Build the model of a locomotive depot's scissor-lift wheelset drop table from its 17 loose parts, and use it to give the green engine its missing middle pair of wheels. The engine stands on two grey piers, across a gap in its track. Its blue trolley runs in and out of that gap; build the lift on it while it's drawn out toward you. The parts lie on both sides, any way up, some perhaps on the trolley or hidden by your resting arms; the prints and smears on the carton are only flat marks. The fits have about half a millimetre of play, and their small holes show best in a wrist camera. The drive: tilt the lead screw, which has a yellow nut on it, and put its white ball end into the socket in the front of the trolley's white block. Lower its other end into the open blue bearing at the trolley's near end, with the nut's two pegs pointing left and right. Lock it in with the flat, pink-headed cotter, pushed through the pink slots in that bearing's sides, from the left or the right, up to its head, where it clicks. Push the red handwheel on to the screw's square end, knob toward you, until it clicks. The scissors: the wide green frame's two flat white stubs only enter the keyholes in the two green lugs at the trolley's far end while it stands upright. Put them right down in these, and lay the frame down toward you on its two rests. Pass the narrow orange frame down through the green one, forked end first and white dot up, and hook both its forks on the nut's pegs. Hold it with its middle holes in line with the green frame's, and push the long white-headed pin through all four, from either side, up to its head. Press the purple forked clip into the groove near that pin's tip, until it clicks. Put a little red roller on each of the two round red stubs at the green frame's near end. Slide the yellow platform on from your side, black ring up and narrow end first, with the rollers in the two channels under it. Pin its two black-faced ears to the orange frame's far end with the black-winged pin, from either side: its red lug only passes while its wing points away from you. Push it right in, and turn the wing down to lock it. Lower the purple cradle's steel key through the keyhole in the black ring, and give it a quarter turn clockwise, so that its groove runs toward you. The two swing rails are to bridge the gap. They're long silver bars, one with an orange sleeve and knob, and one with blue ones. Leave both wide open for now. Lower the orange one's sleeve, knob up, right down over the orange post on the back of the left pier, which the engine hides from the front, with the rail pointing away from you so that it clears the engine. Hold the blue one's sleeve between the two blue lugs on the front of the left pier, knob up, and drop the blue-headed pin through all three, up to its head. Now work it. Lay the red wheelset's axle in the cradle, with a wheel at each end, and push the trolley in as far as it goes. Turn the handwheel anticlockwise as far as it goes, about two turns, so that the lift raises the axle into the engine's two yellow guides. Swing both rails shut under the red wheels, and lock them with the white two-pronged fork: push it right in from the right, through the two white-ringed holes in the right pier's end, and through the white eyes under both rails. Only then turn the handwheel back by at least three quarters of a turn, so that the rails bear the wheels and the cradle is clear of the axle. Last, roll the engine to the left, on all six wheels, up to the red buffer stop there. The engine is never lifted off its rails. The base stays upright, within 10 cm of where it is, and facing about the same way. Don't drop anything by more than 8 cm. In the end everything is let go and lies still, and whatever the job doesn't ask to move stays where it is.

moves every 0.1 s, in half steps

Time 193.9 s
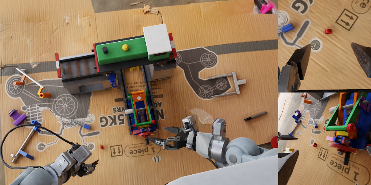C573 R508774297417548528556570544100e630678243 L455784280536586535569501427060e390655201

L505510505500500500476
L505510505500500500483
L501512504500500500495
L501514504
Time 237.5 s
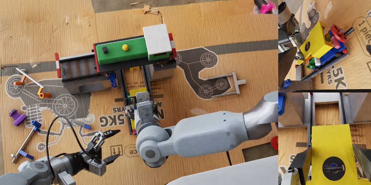C573 R496779328489578562598500519062e588686292 L482769288580544541495573431101e389658223

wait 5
R500498500
R500494502
R498496500
hold
hold
hold
hold
R500496500
R498494500
R498496500
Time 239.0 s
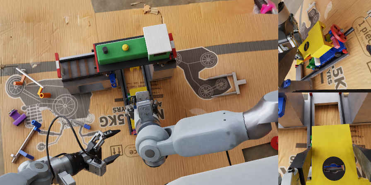C573 R496778329489578562598499518062e588686292 L482769288580544541495573431101e389658223

hold
hold
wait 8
R500500500500500500514
R500500500500500500510
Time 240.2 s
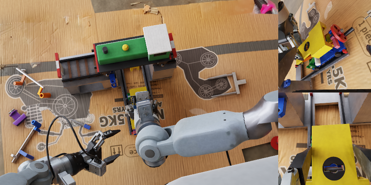C573 R496778329489578562598500518066e588686292 L482769288580544541495573431101e389658223

R500500500500500500508
hold
hold
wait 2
R502490490
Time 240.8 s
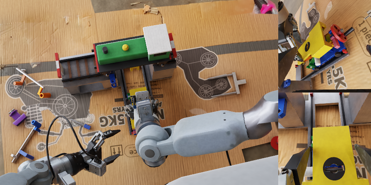C573 R496777328489578562598500518071e588686292 L482769288580544541495573431101e389658223

R502480482
R501464469
R504452460
R501468471
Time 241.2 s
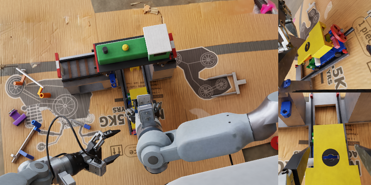C573 R497770323489578562598499518071e590685292 L482769288580544541495573431101e389658223

R497490487
hold
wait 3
R512488493499494498491
R526476486497490495491
